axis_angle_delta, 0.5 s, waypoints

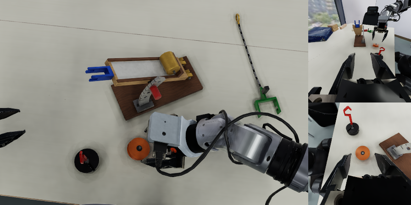R 205 8 48, -4 74 -67, 100 2 -4, 57. L 203 240 117, 47 -85 -23, -87 -49 1, 36. Camera 59 -22 681, 35 4 -94, 12 -99 0

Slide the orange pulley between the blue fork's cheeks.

right position: 0.0 1.9 -3.4; rotation: 0.83 -0.43 0.37 1.3; gripper: 5.8
left position: 0.0 0.0 0.0; rotation: 0.81 -0.54 0.22 0.1; gripper: 3.6
